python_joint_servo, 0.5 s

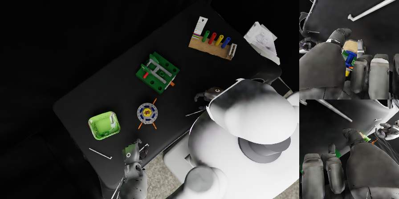R joints -17 -44 56 113 -124 -11 -13, 227 -85 45, 6 62 -78, -98 20 9, 35, tips -45 -74 197, -42 -119 197, -22 -78 94, -2 -80 88, 17 -86 79. L joints 53 -87 -22 104 -96 -40 5, 231 311 50, 4 -41 -91, 100 9 0, 25, tips -51 79 190, -50 113 190, -27 82 91, -7 83 86, 12 89 76. Camera 222 258 1208, 16 -11 -98, -59 -81 -1
right.servo_j([-0.305, -0.760, 0.978, 1.973, -2.160, -0.184, -0.220])
right.gripper.move(0.035)
right.move_thumb(-0.045, -0.074, 0.197)
right.move_index(-0.042, -0.119, 0.197)
right.move_middle(-0.022, -0.078, 0.094)
right.move_ring(-0.002, -0.080, 0.088)
right.move_little(0.017, -0.086, 0.079)
left.servo_j([0.919, -1.521, -0.382, 1.810, -1.668, -0.705, 0.096])
left.gripper.move(0.025)
left.move_thumb(-0.051, 0.079, 0.190)
left.move_index(-0.050, 0.113, 0.190)
left.move_middle(-0.027, 0.082, 0.091)
left.move_ring(-0.007, 0.083, 0.086)
left.move_little(0.012, 0.089, 0.076)

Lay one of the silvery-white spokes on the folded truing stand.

right.servo_j([-0.595, -0.778, 1.186, 2.062, -2.311, -0.251, -0.264])
right.gripper.move(0.038)
right.move_index(-0.042, -0.118, 0.197)
left.gripper.move(0.028)
left.move_index(-0.050, 0.112, 0.190)
